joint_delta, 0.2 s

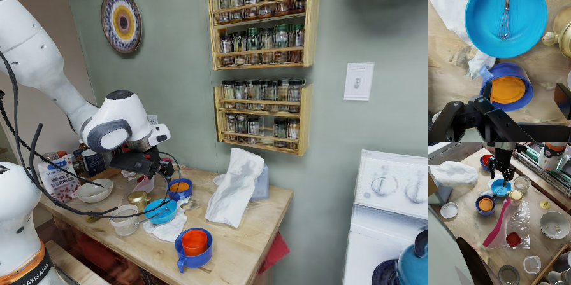R joints 17 -16 -22 -166 11 169 -26, 422 -22 134, 31 11 -94, -17 98 6, 73. Camera -69 -608 546, 77 53 -37, 54 -84 -8

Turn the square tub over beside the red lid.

R637540423527604541403501
